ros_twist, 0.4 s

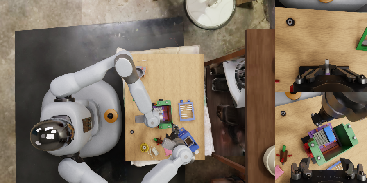R 545 -97 265, -5 32 -95, 47 84 26, 70. L 443 -15 97, 0 0 -100, 3 100 0, 11. Camera 343 132 1992, 2 1 -100, 99 -12 2

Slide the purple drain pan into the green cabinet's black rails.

right_twist: {linear: {x: 0.000, y: 0.000, z: 0.000}, angular: {x: 0.00, y: 0.00, z: 0.00}}
right_gripper: {position: 0.070}
left_twist: {linear: {x: 0.047, y: -0.002, z: 0.001}, angular: {x: -0.01, y: 0.00, z: 0.01}}
left_gripper: {position: 0.000}
